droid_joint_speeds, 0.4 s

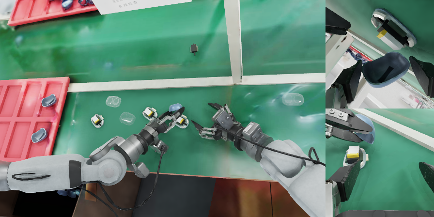R joints -37 31 -27 104 51 -1 -11, 499 -55 26, 57 74 -35, 79 -61 0, 80. L joints -3 -39 77 -117 69 29 29, 505 27 34, 79 -46 -41, 12 77 -63, 63. Camera 145 -196 846, 39 29 -87, 12 -96 -27

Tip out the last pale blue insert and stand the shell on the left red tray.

[-0.01, -0.03, 0.01, 0.02, 0.01, 0.01, 0.00, 0.21, 0.07, 0.01, -0.09, 0.00, 0.04, -0.05, 0.02, 0.57]
